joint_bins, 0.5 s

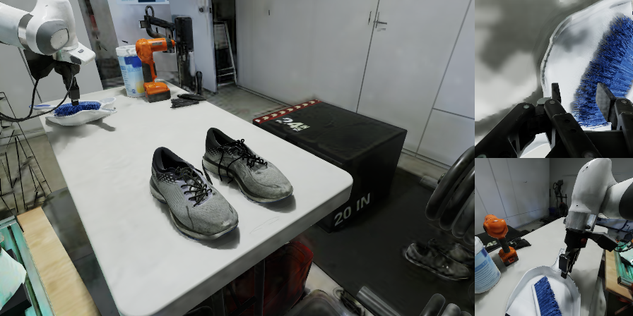R joints 16 13 35 -124 13 149 47, 373 499 100, -3 35 -94, 15 93 34, 42. Camera 145 -606 436, 57 63 -53, 73 -68 -3

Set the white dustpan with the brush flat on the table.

118 115 131 113 152 131 90 119
